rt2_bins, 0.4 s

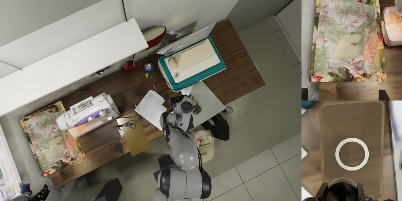R 411 -551 65, -1 1 -100, -22 -98 -1, 40. L 344 358 383, 44 -1 -90, 0 -100 1, 88. Camera 422 -338 1489, 10 -5 -99, -41 -91 0

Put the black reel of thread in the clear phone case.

0 127 128 128 128 128 128 254 128 128 128 128 128 128 0
